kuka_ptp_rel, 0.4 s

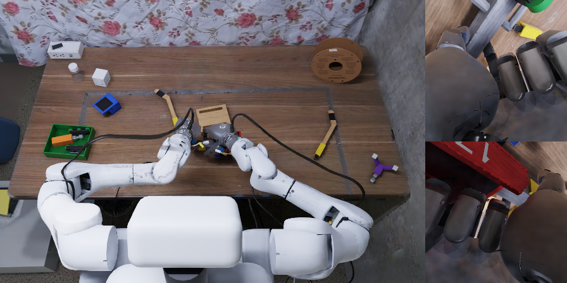R joints -36 -48 -55 -122 -35 -32 24, 494 -12 57, 0 26 -96, -100 -3 -1, 47, tips -59 -134 237, -55 -191 237, -23 -145 131, -4 -146 130, 13 -153 123. L joints 7 40 91 -118 65 58 -50, 498 55 55, -2 24 -97, 100 5 -1, 19, tips -57 158 216, -59 188 216, -29 158 121, -10 158 117, 5 162 110. Camera -166 -42 1252, 50 1 -87, 1 -100 0

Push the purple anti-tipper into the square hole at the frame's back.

R: PTP_REL {A1 1.00, A2 -3.86, A3 3.40, A4 -6.84, A5 1.91, A6 -2.50, A7 5.30}
R: GRIP(50.4)
L: PTP_REL {A1 -0.01, A2 0.16, A3 -0.14, A4 0.03, A5 -0.18, A6 -0.26, A7 0.25}
L: GRIP(0.0)
